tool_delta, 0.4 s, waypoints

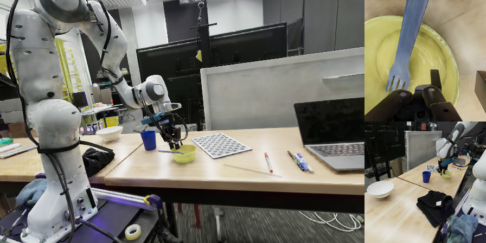R -76 320 833, 18 97 -19, -69 26 68, 36. Camera 367, -3 23 97, 99 12 0

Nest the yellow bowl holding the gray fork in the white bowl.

R500500507500498501499
